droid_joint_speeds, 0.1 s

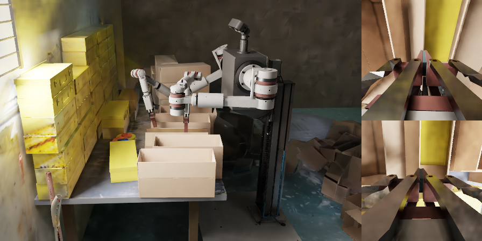R joints 153 -93 -110 -65 32 135 -143, 475 -139 199, -22 7 -97, 10 99 4, 0. L joints 0 102 2 -98 -90 87 -104, 298 -51 197, 0 0 -100, -11 -99 0, 0. Camera 524 1775 922, -10 -93 -34, -99 11 0

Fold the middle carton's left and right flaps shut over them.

[-0.11, 0.14, 0.01, -0.12, 0.01, -0.01, -0.09, 1.00, 0.06, -0.18, 0.06, -0.19, 0.07, -0.05, -0.01, 1.00]
